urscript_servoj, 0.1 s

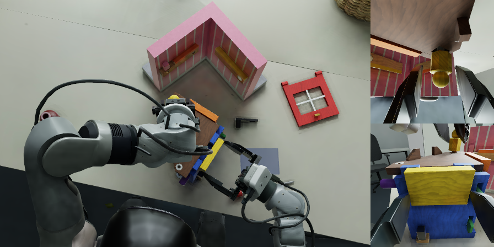R joints 6 -36 5 -15 36 -3 58, 224 -65 119, 37 93 2, 93 -37 -2, 71. L joints -141 36 -120 -21 -10 19 -59, 306 37 178, 56 16 -82, -26 97 1, 39. Camera 77 -32 936, 25 5 -97, 20 -98 0
servoj([0.1044, -0.6342, 0.0924, -0.2623, 0.6278, -0.0597, 1.0078]) # right
rq_move(36) # right
servoj([-2.4609, 0.6199, -2.0918, -0.3720, -0.1748, 0.3283, -1.0251]) # left
rq_move(135) # left

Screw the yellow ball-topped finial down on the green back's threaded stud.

rq_move(160) # right
servoj([-2.4298, 0.5077, -2.0524, -0.2692, -0.3147, 0.4950, -1.1198]) # left
rq_move(131) # left
